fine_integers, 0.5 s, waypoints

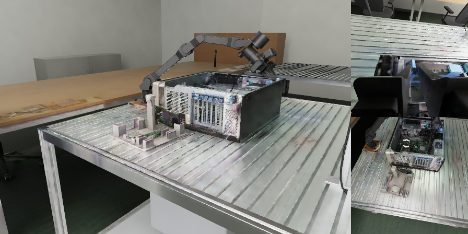R 410 501 180, 73 35 -59, 51 -85 12, 11. Camera 1390 -309 373, -90 31 -30, 32 95 0
41035,50078,17999,-25719,-7937,-13448,1139

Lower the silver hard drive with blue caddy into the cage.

41624,50448,17910,-25400,-7799,-13924,0
